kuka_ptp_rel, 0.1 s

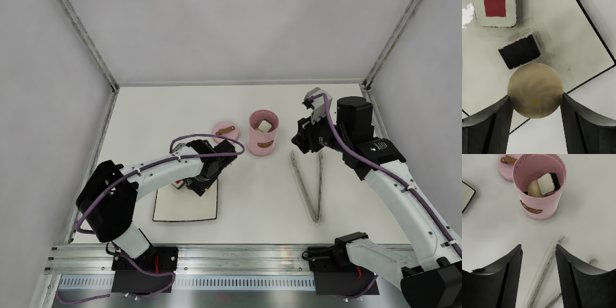R joints 15 64 60 -29 -20 -11, 303 -167 240, 68 53 -51, 61 -80 -1, 36. L joints -46 96 65 -61 -27 -100, 232 129 65, 29 34 -89, 81 -59 4, 51. Camera -104 12 846, 50 3 -87, 1 -100 -3

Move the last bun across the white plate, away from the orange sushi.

R: PTP_REL {A1 -0.03, A2 -0.08, A3 -0.10, A4 0.02, A5 -0.03, A6 -0.01}
R: GRIP(36.2)
L: PTP_REL {A1 -0.08, A2 0.04, A3 0.22, A4 -0.19, A5 -0.07, A6 -0.11}
L: GRIP(40.6)
